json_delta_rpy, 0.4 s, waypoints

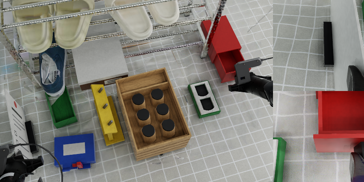R 434 -388 59, 64 2 -77, 4 -100 0, 10. L 294 359 160, 70 8 -71, 13 -99 1, 3. Camera 19 79 997, 43 -10 -90, -22 -98 0

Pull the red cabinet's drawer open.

{"right": {"position": {"x": -29.7, "y": 0.5, "z": 1.7}, "rotation": {"roll": 0.1, "pitch": 0.0, "yaw": -0.3}, "grip": 0.00}, "left": {"grip": 0.00}}
